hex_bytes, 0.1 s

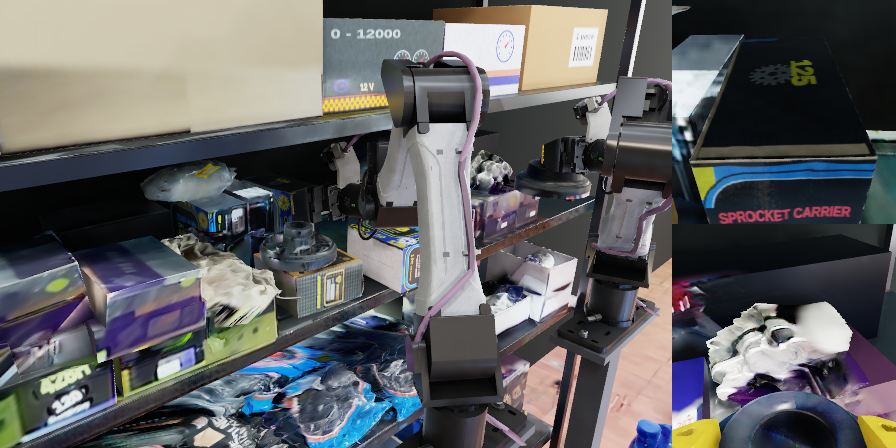R 427 212 989, -39 12 91, 92 1 39, 52. L -37 285 932, -71 14 69, 70 0 72, 87. Camera 420, 0 34 94, 100 0 0

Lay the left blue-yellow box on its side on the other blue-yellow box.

800800800800800800A228017FD85A800800800144
